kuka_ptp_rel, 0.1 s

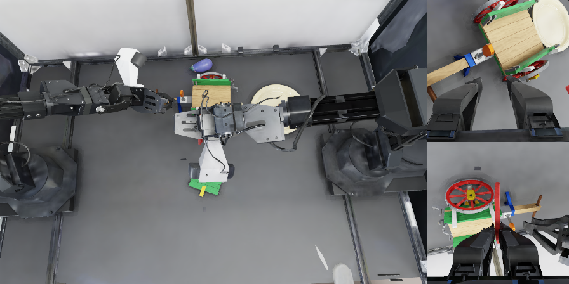R joints -2 11 0 -21 66 -83, 84 -11 196, 33 22 -92, 0 97 23, 4. L joints 24 -3 40 0 8 -41, 183 76 136, 31 -65 -70, -48 -74 47, 30. Camera -162 -30 810, 31 -1 -95, -6 -100 -1

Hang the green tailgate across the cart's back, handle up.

R: GRIP(0.0)
L: PTP_REL {A1 0.18, A2 0.25, A3 -0.43, A4 0.71, A5 1.04, A6 -4.95}
L: GRIP(29.9)
